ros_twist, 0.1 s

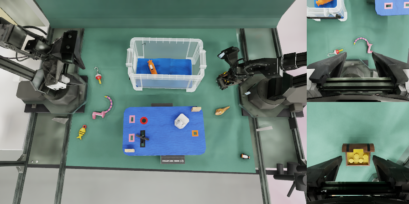R 72 -303 26, 18 8 -98, 44 -90 0, 66. L -34 274 312, 0 -43 -90, -100 -1 0, 52. Camera -302 24 873, 30 2 -95, 2 -100 -1

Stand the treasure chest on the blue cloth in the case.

right_twist: {linear: {x: 0.003, y: -0.002, z: -0.025}, angular: {x: 0.00, y: 0.00, z: 0.00}}
right_gripper: {position: 0.066}
left_twist: {linear: {x: 0.000, y: 0.000, z: 0.000}, angular: {x: 0.00, y: 0.00, z: 0.00}}
left_gripper: {position: 0.052}
